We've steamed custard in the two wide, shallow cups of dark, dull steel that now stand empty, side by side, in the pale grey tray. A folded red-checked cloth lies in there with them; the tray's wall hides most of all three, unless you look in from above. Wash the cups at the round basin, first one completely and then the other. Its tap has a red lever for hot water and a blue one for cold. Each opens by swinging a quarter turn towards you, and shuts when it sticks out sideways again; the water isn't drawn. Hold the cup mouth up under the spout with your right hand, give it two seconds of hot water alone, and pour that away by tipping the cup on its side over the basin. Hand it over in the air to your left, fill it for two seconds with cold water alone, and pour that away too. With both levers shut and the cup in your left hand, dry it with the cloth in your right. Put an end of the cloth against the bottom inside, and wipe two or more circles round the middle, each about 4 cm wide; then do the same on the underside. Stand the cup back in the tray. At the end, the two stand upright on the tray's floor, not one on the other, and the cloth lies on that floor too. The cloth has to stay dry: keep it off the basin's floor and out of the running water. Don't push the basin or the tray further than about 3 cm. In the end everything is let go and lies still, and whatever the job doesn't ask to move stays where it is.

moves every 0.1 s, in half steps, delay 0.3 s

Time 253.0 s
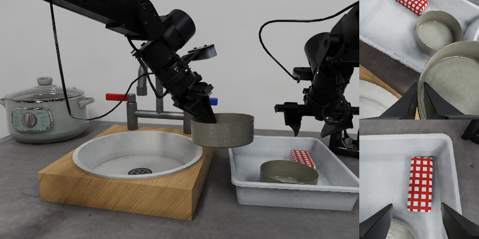C515 R572552410507581559599501488054 L516543396562577513535488407007

R392452427503426504500 L495506497504548501494
R392454425503426506500 L495508493502536500494
R390454428505426505476 L496504490500520500494
R388454428505426505476 L498502490498510498494
R386460426505426505486 L499500492496504499494
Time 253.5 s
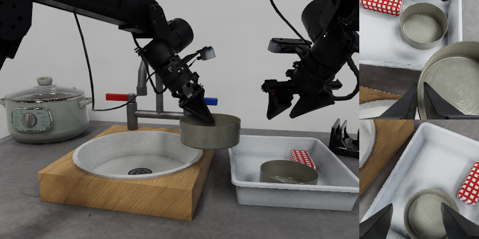C515 R549538394472579555592504540054 L516544400562578494498494400006

R384464427503426508500 L501500492
R386482437503434508500 L501500492
R392500448503442506500 L501502492
R422518469501462504500 L501502492
R447522487501478504500 L501502492
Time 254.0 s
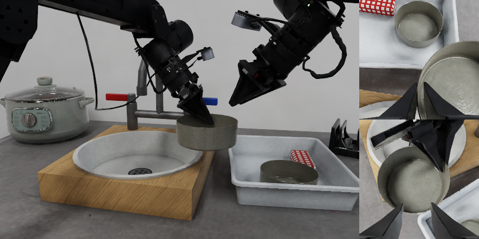C515 R522529380444575534556505583030 L516544400561578492493495400006

R473512497501492504500 L501502492
R485504496501494504500 L501502494
R493498495 L499502494
R495498495 L497502496
R495498493
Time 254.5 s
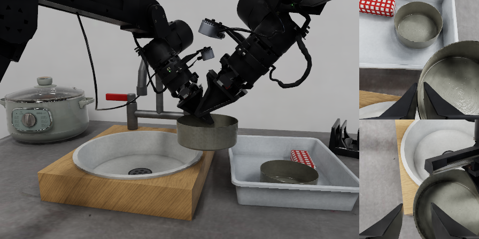C515 R509532375437574522537505593030 L516544399562578491492495400006

R495498493
R495498493
R495498495
R495498495
R495498495
R495498495
R495498495
R495498497
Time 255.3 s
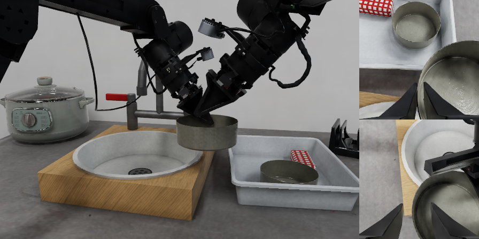C515 R508532375436574521537505593030 L516544399562578490492493401006

R497498496
R495498495
R495498495
R497498496
R497498496
R495498495
R495498495
R495498497
R495498497
R497498496
R495498495
R495498495
R489512498
R484526499
R480536499496498501500
R482538499
R486536500
R492532499
R494518501
R496506499
